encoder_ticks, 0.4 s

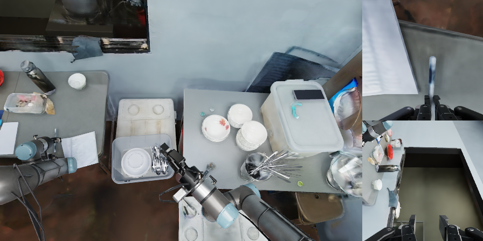R joints 109 -84 134 -229 -69 90, 436 -2 403, 76 65 0, 0 0 100, 39. L joints 97 -41 108 -189 -90 -1, 677 622 -75, 53 7 -85, -15 99 -1, 7. Camera 173 8 1143, 45 -9 -89, -5 -100 8
3293,1087,3575,-563,1266,3071,39,3154,1583,3277,-107,1024,2032,7

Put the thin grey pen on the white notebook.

3293,1087,3575,-563,1266,3071,39,2992,1536,3459,-239,1110,1894,0
